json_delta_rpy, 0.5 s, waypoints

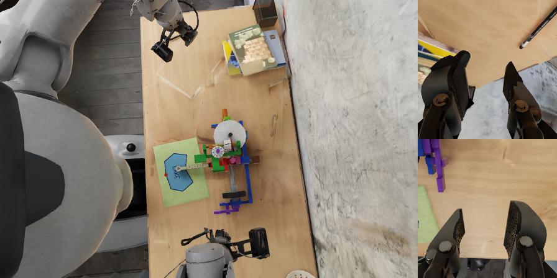R 344 -193 175, 23 0 -97, 5 -100 1, 42. L 290 521 114, 27 16 -95, -66 75 -6, 30. Camera 310 -26 949, 2 19 -98, 99 -10 0

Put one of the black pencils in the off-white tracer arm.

{"right": {"position": {"x": -0.2, "y": 0.0, "z": 0.0}, "grip": 0.35}, "left": {"position": {"x": -19.9, "y": 82.5, "z": -42.0}, "rotation": {"roll": 3.7, "pitch": 1.4, "yaw": -20.6}}}
